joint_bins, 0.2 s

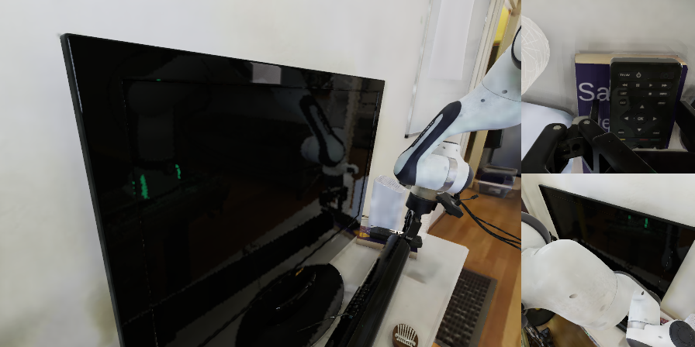R joints -40 53 2 -96 14 153 -79, 529 -404 47, 12 7 -99, -48 88 0, 72. Camera 187 448 524, 78 -54 -31, -57 -82 1

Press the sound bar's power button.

129 107 127 112 128 123 130 209
